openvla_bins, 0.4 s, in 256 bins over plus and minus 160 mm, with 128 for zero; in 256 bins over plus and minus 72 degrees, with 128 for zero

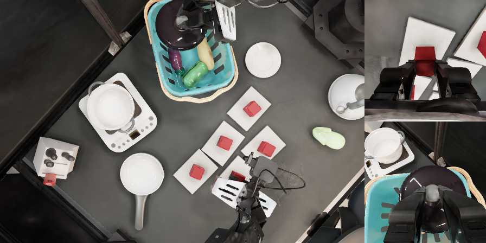R 0 -211 576, -77 12 62, -14 -99 2, 25. L 147 158 741, 9 -21 97, -91 -41 -1, 30. Camera 781, 1 -2 -100

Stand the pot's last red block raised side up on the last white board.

128 128 128 128 128 128 0 128 128 128 128 128 128 197
